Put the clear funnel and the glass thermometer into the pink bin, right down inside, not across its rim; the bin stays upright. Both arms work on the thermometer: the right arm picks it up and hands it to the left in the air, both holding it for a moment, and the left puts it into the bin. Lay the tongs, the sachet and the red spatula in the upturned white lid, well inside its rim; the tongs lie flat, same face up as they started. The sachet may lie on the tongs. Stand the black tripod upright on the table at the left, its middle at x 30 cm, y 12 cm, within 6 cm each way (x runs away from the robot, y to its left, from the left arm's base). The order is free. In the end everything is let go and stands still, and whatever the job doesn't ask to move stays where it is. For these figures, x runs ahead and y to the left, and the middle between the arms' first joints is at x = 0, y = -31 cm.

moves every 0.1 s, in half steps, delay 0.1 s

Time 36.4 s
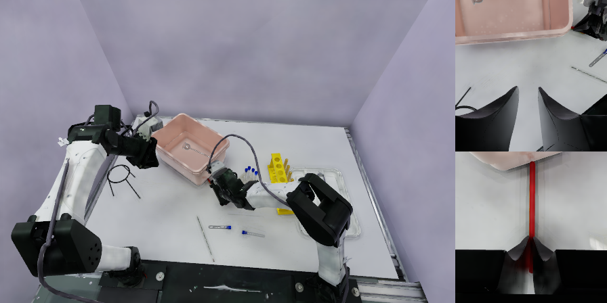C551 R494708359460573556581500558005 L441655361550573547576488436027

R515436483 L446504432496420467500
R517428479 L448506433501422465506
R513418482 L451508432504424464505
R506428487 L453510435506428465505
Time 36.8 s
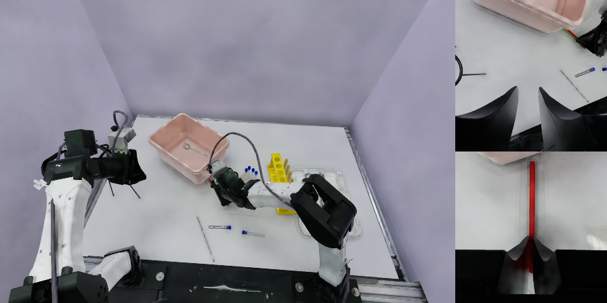C551 R495706358462575555581499558005 L432655347538567564593475472031

R503446490 L460510441507434466500
R503460490 L471514455505450471500
R503464490 L482518465501464476500
R502464492 L494520484498482481500
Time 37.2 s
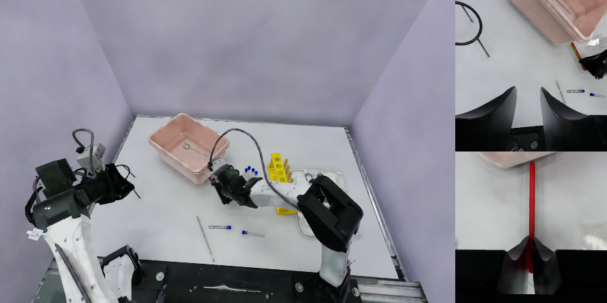C551 R496702357462575555581499558005 L425653337520558579593464502033

R501462494 L500520496497494488500
R500464496 L502520501497498492500
R498472499 L499516502
R498486499 L496516503
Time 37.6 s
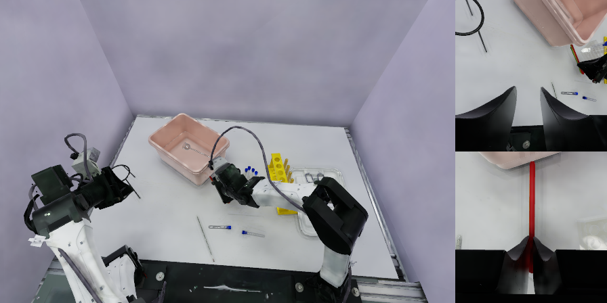C551 R496699357461574555581499558005 L425654335520557580591459507033

L496516503
R501508498 L496514503
R501506498 L496506505
R500506500 L495500506
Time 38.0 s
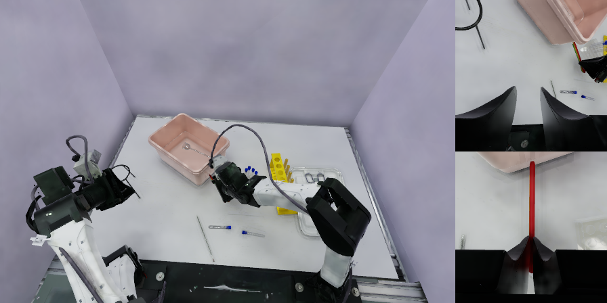C551 R496697357461573556581500558005 L425656335521558578590457509033

R500506500 L495496506
R500506500 L496496505
R500504500 L496498503
R498506499
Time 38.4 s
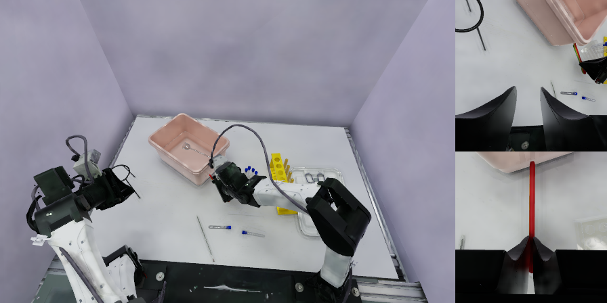C551 R496697357461573556582499558005 L425656336520558579590457508033

R498504499
R498504499
R498504499
R517498488500504500496
R537492478500508500496
R578478458500516500496
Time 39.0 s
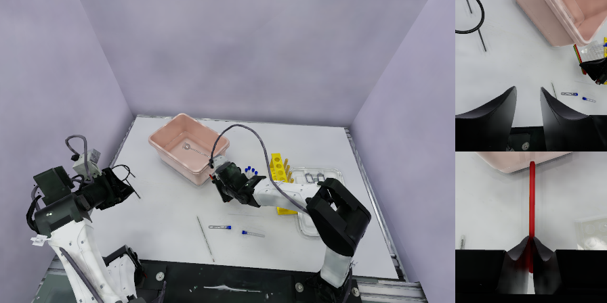C551 R497697357461573556582499557005 L425656336520557579590458508033

R611462440500520500496
R637444437502526501496
R651442444502530501496
R666452451497534496496
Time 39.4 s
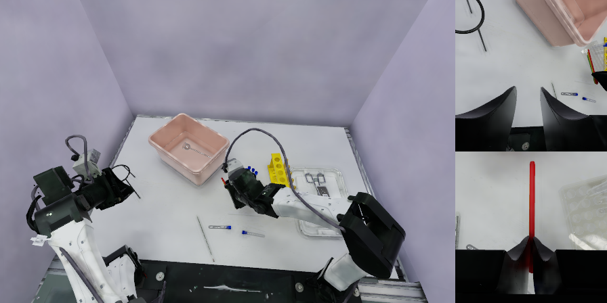C551 R510690348464571560586500551005 L425656336520557579590458508033

R676468456495536493496
R680474462491534491496
R682480463489532490496
R680482471487528489496
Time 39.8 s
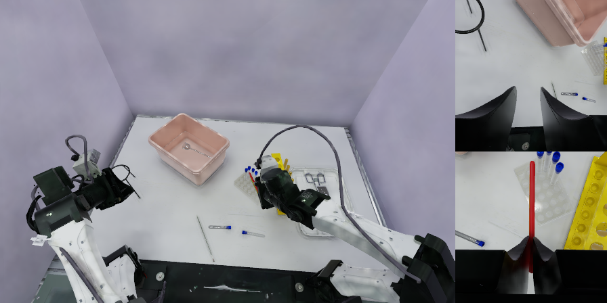C551 R534678345474568569594502534005 L425656336520557579590458508033

R675488473486524489496
R668506474483520490496
R662516478482518491496
R638554489483516494496
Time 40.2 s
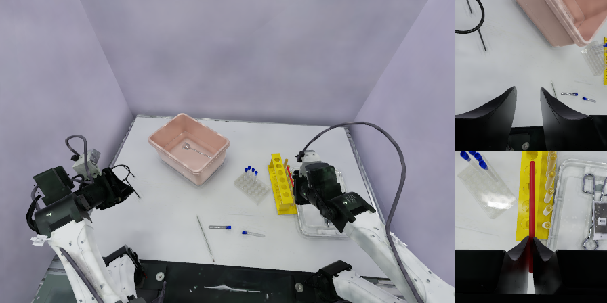C551 R562672345491568572599501512005 L425656336520557579590458508033

R614590499487514496496
R572634508489510499496
R544656519493506501496
R521636526
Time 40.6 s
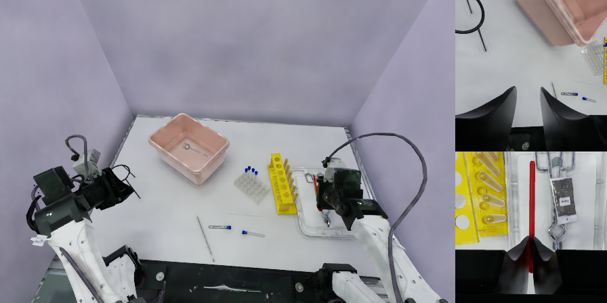C551 R582685343504575566600499495005 L425656336520557579590458508033

R510608529511498501496
R507564532518496500496
R503540530518496500496
R501516525516496499496
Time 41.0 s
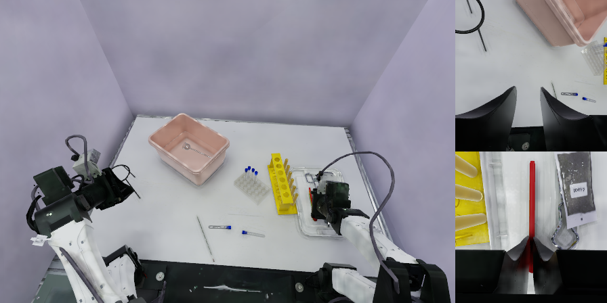C551 R583703344504577564600500494005 L425656336520557579590458508033

R500508518512496499496
R501506507506496501496
R500510500
R501514494500496500516
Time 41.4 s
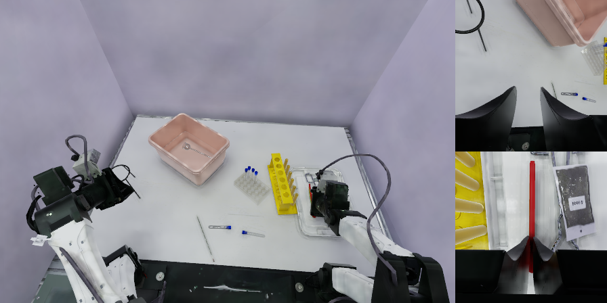C551 R584703347505573568600500494005 L425656336520557579590458508033

R499516493499496502516
R499514493497496501514
R500510496
R498504499
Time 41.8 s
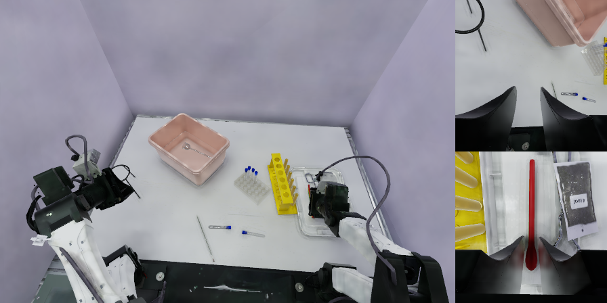C551 R584705346504573568600500495020 L425656336520557579590458508033

hold
hold
hold
hold
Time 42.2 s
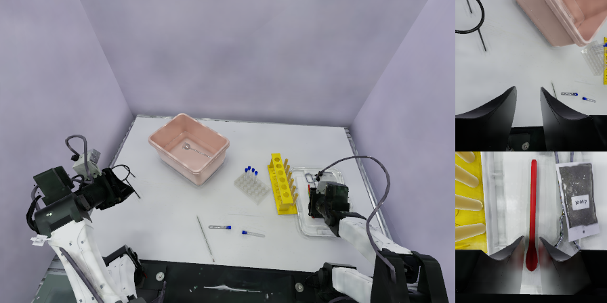C551 R584705346503573568600500496020 L425656336520557579590457508033

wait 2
R501478503509500500500
R502456510519500498500
R499422506526500497500
R497398501528498498500
R490384462510494498500
R483380425489490499500
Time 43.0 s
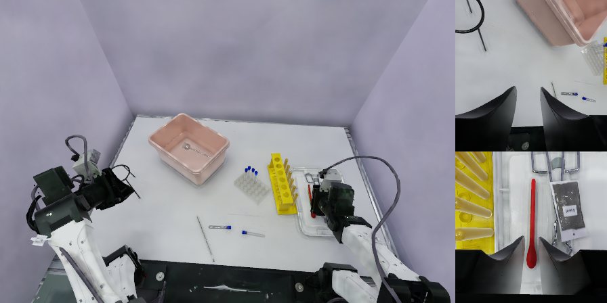C551 R584695347503564577600500496020 L425656336520557579590457508033

R458380398470484499500
R435396376455480501500
R398438367443478499500
R381466365437484497500
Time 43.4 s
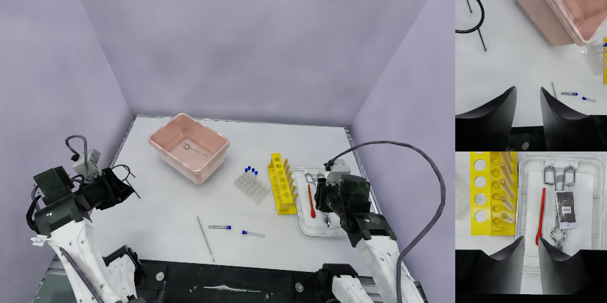C551 R574670337493566574600500510020 L425656336520557579590457508033

R372486379439492493500
R378492397443502488500
R385498420451512486500
R381496438460514485500
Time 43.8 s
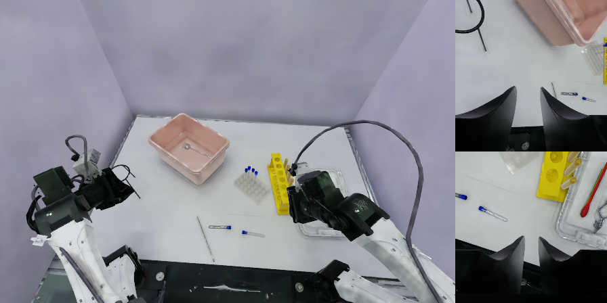C551 R550668323483583553596502527020 L425656336520557579590457508033

R375500456467514486500
R368502465470510488500
R364516479470506488500
R360530486468500487500
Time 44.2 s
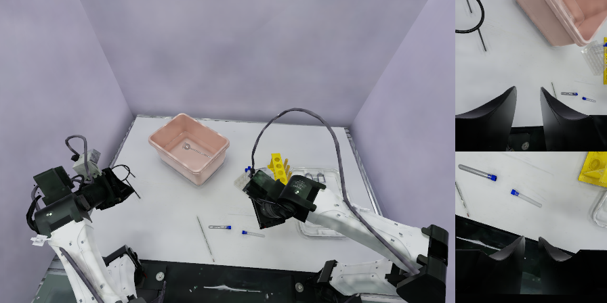C551 R527671317490593535595499530020 L425656336520557579590457508033

R362544491466496488500
R362552496466492488500
R365558500466490488500
R367560500466488488500
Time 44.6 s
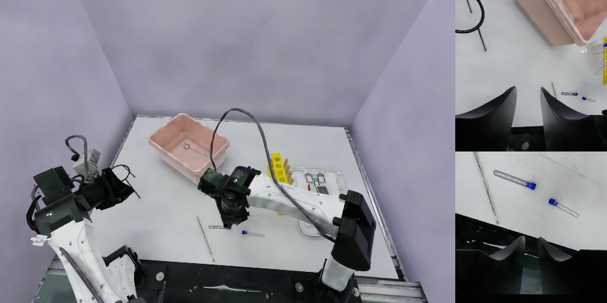C551 R503681319495598520594498533020 L425656336520557579590457508033

R379562497468486487500
R395562492469486485500
R440552482476488486500
R478540476482490487500
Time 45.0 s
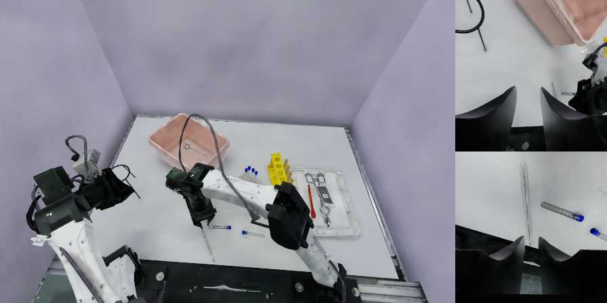C551 R480694323496600506593501538020 L425656336520557579590457508033

R513514473488494488500
R516492476494494490500
R513488482495496491500
R515488483495496491500
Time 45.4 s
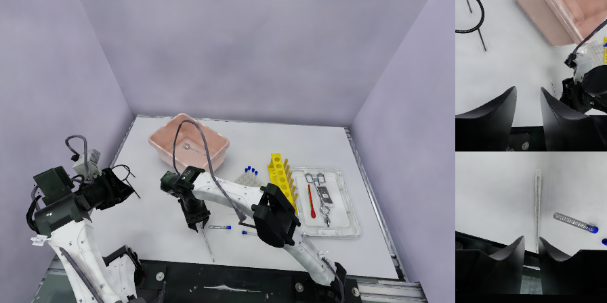C551 R477699322498600501592501540020 L425656336520557579590457508033

R515488483495496491500
R515488483497498492500
R512490484497498492500
R511494487498498495500
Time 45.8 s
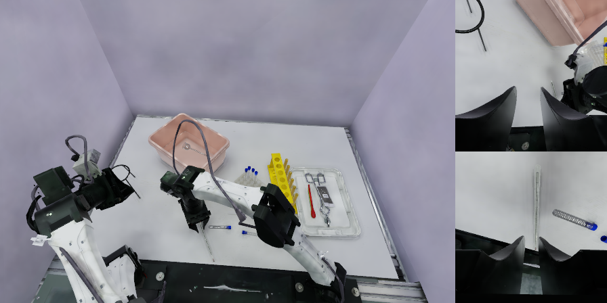C551 R478698321500600500591500541020 L425656336520557579590457508033

R507494495
R504498500
R503498504
R501498503
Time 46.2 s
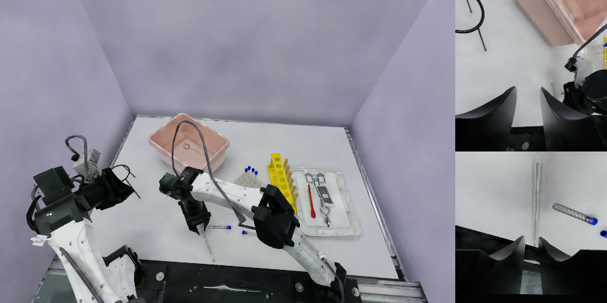C551 R479697320502600499591499541020 L425656336520557579590457508033

R500500504
R500500504
R500500504
hold
R503516504
R507532503
R507552503
R507560503502498501500
R494548508504498506500
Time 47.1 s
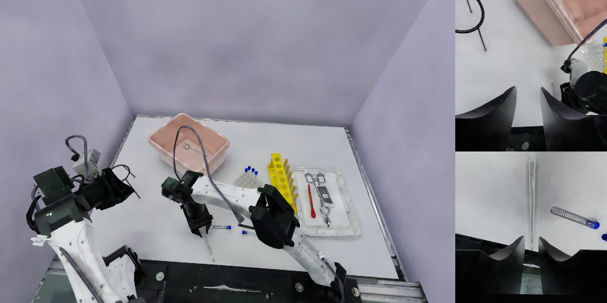C551 R481703318505600497591497542020 L425656336520557579590457508033

R489538510505498507500
R488530512505500507500
R491530509504500506500
R497526507
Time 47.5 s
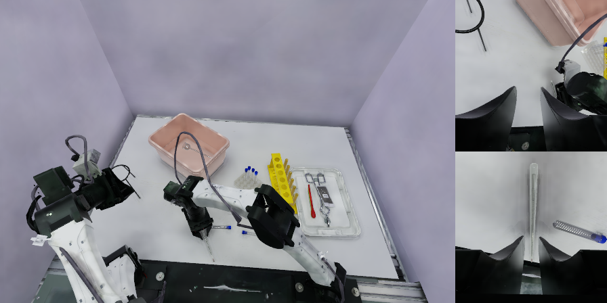C551 R481708319503600498591498542020 L425656336520557579590457508033

R497520505
R497512505
R497510505
R500510504
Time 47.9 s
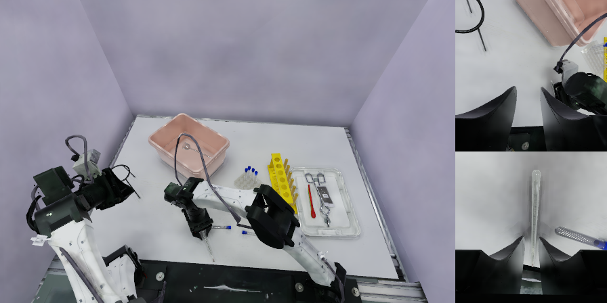C551 R480710319502600499591499542020 L425656336520557579590457508033

R501510503
R503510504500500500480
R503506504501500498480
R501506503500500500487
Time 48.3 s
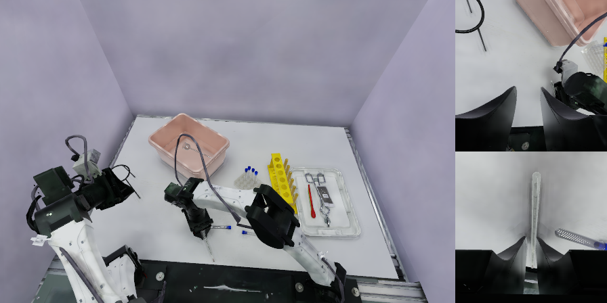C551 R480710319502600499590499543009 L425656336520557579590457508033

R499506502
R499506502
R499506502
R496490503503500504496
R494476504504500506496
R488456506507500512496
R485436508509500518496
R482426509509500518496
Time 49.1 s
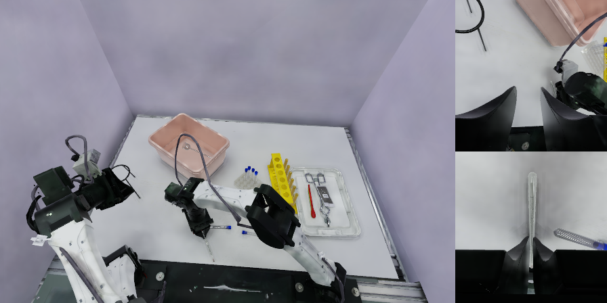C551 R480710319501600499590499543005 L425656336520557579590457508033

R480418510510500520496
R485424508507500517496
R486434506506500514496
R490442506506500512496
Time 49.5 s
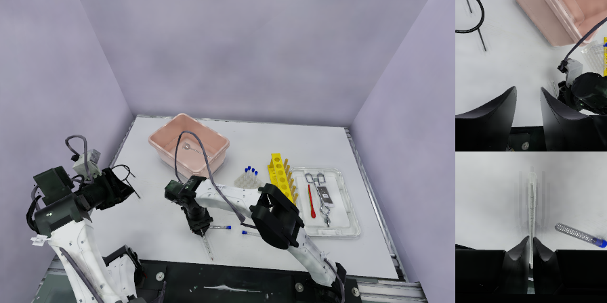C551 R479707320497600502590502543005 L425656336520557579590457508033

R491450505505500509496
R491450505505500509496
R491450505505500509496
R491452505505500509496
R494458504504500506496
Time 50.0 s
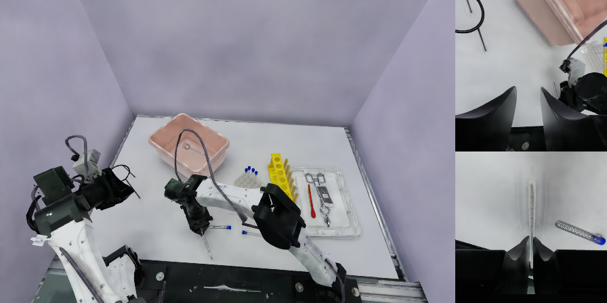C551 R478704320495600503590503543005 L425656336520557579590457508033

R497474501
R503494499
R506510496
R506514496
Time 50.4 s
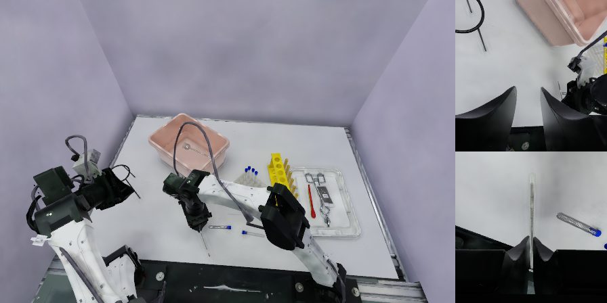C551 R477698321491600505590506543005 L425656336520557579590457508033

R503512499
R501512498
R500512500
R500512500
R500512500
R501512498
R501512498
R496492505499498506496 L520504494499500497500
R491474509499496515496 L541510489498500495500
R478436523496494531496 L580518481497498488500
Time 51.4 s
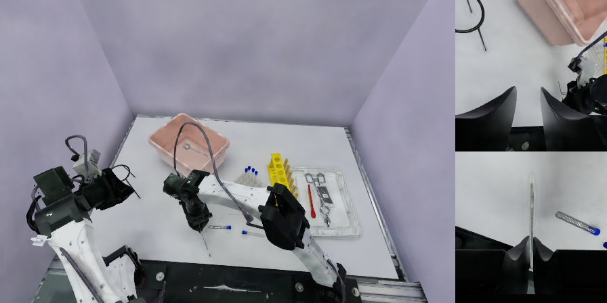C551 R478698321492600504590506543005 L426657335521558578590457509033

R468400534495492548496 L606524478495494482500
R454364554494490564496 L622524485497486479500
R438334568494488577496 L622522501495476473500
R427338592493486583496 L603522530495462473500
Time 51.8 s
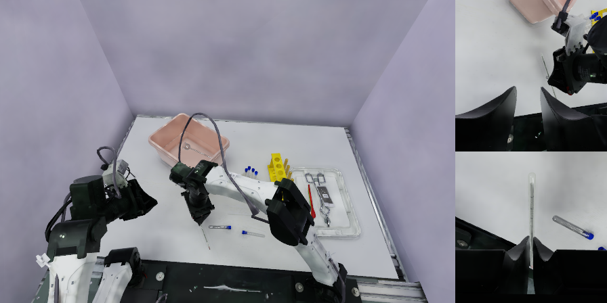C551 R476692327479598500588519543005 L447662328535560572588453496033

R426358604492486585496 L587514555500448471500
R437394603490484577496 L556502573506442474500
R445436600485484568496 L541492573509448476500
R452472572484484552496 L520478561515460478500
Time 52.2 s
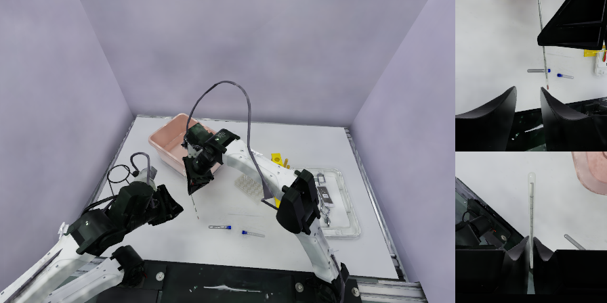C551 R469672346445584499576550542005 L462669328535564568585448506033

R458482546486484542496 L511470543516474481500
R466476515492486531496 L507472528515484487500
R470462497499486526496 L504478520511490490500
R473462491502488523496 L501482516510492494500
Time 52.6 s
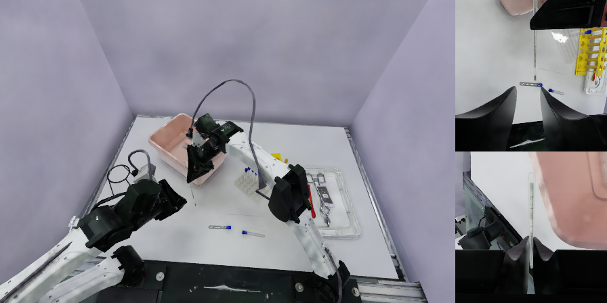C551 R467674356435576492568562538005 L464669333530561573581443514033

R478466494502490519496 L503484512510494494500
R480470495503492517496 L502486510509494495500
R482472496504492515496 L501490507506496496500
R484476497505492513496 L501494503
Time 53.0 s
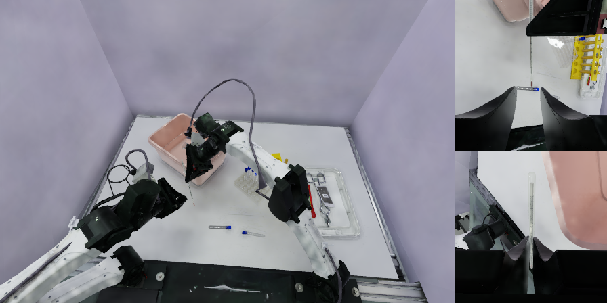C551 R465672355432573490565565539005 L464667335529557576579440514033

R487480498504494511496
R492484498504496506496
R496488500
R498492499
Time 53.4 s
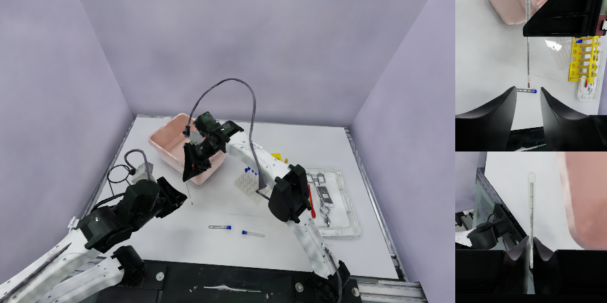C551 R464670355429570489561568541005 L464666335529556577578440515033

hold
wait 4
L506512512
L512522526
L519532543497502501496
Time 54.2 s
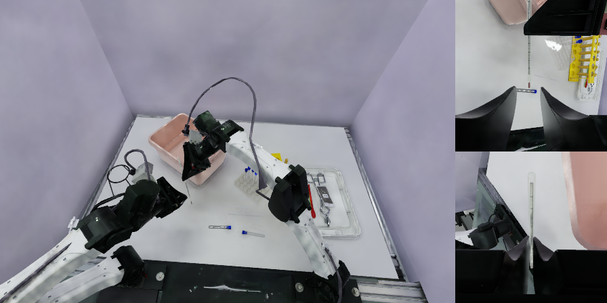C551 R463669355429569490560568542005 L464667335529556577578440515033

L525536554
L524526551503504499495
L524514543506506496500
L523502535509506495500
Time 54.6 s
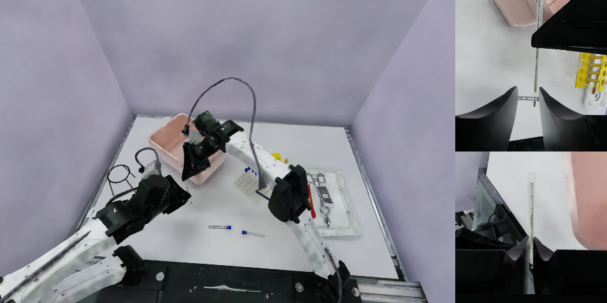C551 R463669355429569490560568542005 L466675341526561575580443519029

L518496533509504495500
L512496526506504496500
L507496517505504498500
L504496511
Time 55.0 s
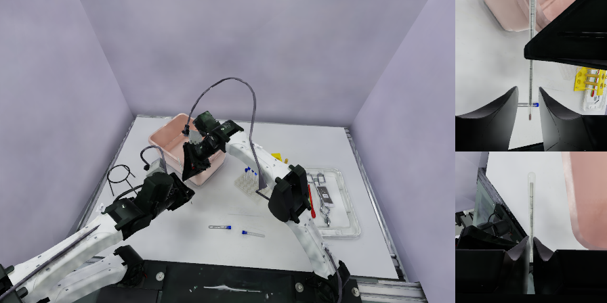C551 R463669355429569490560568542005 L468676345528559576579441517029

L503494508
L502496505
L500498504
L500498504
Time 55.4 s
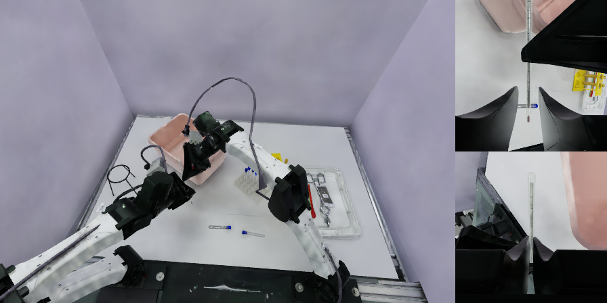C551 R464670355429570490560568542005 L469675345529558576579440516029

hold
L501500503500502500472
L500502500500500500472
L500502500500500500482
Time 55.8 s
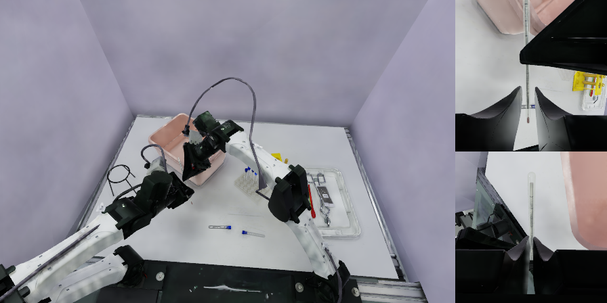C551 R464670355429570490560568542005 L469675346529558576579440514012

hold
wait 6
R500500500499500502526
R500498500499500502526
R500500500499500502522
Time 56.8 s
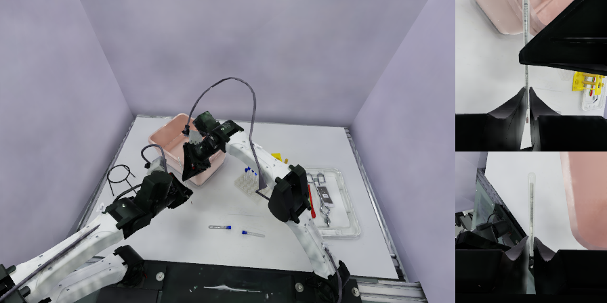C551 R464670355429570490561567542028 L469675346530558576579440514005

hold
hold
L500496500
L500496500
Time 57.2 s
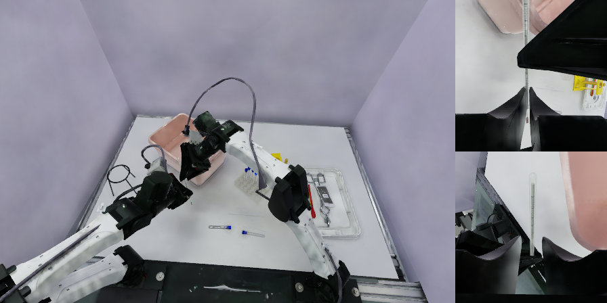C551 R464670355429570490561567542029 L469676346530558576579440514005

R500496500
R500492500
R513480502
R527466504
